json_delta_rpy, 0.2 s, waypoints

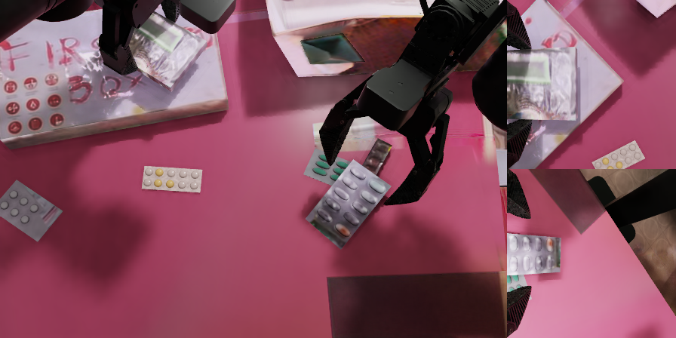R 403 -124 62, -46 29 -84, 61 79 -6, 80. L 589 143 64, -2 1 -100, -85 53 2, 79. Camera 156 -7 856, 32 1 -95, 3 -100 0

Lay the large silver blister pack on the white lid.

{"right": {"position": {"x": 0.1, "y": 0.1, "z": 0.1}, "grip": 0.84}, "left": {"position": {"x": 2.2, "y": 0.0, "z": -1.1}, "rotation": {"roll": 0.1, "pitch": 0.0, "yaw": 0.1}, "grip": 0.78}}
